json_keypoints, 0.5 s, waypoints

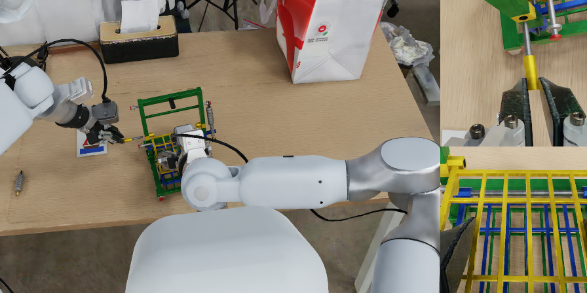R 623 18 103, 79 13 -60, 16 -99 0, 71. L 661 157 111, 23 -48 -85, -97 -9 -21, 8. Camera -122 22 1037, 62 -8 -78, -13 -99 0
{"right": {"points": [528.2, 3.2, 174.8, 615.8, 63.2, 102.8, 629.9, -26.6, 102.6]}, "left": {"points": [633.6, 214.7, 212.6, 647.1, 156.0, 107.8, 674.5, 158.5, 113.7]}}

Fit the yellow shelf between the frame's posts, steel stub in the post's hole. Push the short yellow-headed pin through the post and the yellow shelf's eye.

{"right": {"points": [528.2, 3.2, 174.8, 618.9, 43.3, 102.7, 626.8, -6.5, 102.6]}, "left": {"points": [635.8, 204.1, 212.2, 653.3, 145.6, 108.5, 672.7, 147.5, 112.6]}}
